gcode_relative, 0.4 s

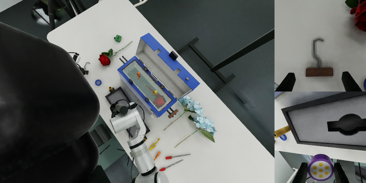R 127 -8 122, -14 38 -91, -19 -92 -35, 45. L 73 382 53, 39 27 -88, 57 -82 0, 82. Camera 202 -124 894, 12 18 -98, 82 -58 0

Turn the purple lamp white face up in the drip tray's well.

T1 G91 G1 X22.7 Y-38.1 Z-40.1 A-18.8 B-13.2 C7.4 S35.1
T2 G91 G1 X0.0 Y0.0 Z0.0 A0.0 B0.0 C0.0 S82.5
